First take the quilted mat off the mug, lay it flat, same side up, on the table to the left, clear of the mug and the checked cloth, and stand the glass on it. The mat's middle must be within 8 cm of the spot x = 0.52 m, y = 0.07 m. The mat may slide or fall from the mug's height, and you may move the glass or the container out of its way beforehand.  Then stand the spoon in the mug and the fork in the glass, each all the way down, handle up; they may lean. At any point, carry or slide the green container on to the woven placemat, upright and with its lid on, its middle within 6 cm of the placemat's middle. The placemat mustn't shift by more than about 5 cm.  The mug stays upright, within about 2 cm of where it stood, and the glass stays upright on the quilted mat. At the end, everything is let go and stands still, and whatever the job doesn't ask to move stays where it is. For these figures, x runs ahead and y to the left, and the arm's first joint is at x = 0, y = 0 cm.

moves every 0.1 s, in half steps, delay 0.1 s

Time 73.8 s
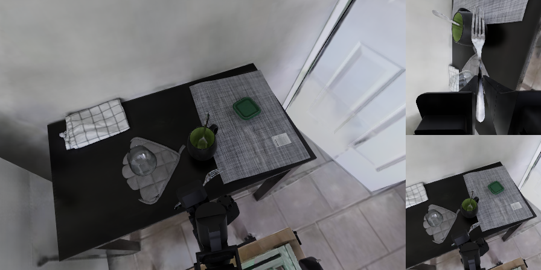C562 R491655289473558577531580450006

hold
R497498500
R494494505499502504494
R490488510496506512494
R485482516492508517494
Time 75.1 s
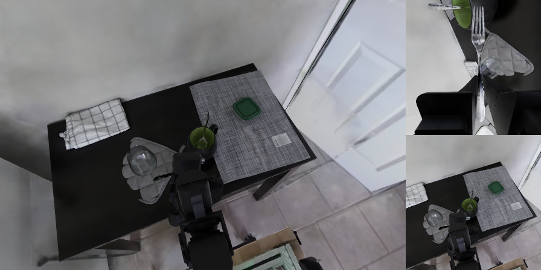C562 R477643301461557572485574434006

R447466540476516542494
R445468539476516542494
R442470537474516541494
R442476537473516540494
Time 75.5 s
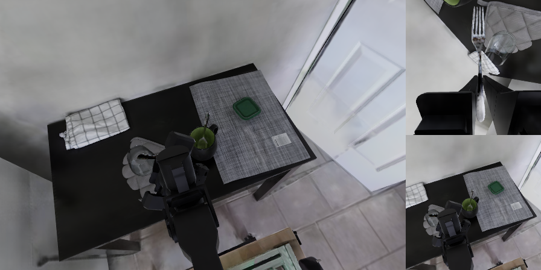C562 R467636309454556569458554427006

R444478535474514538494
R446482532474514535494
R448486529474512531494
R451488525477512528494
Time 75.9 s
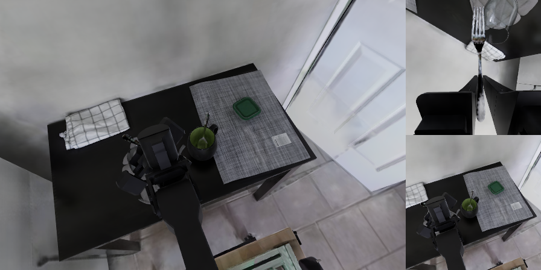C562 R455633316447555564439528426006

R456490522478510526494
R463492520480508523494
R471494516485506516494
R477498510489506512494
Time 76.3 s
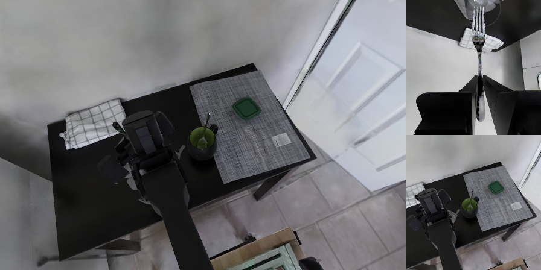C562 R447631320442555560431507428006

R486498505494504508494
R496502502
hold
hold
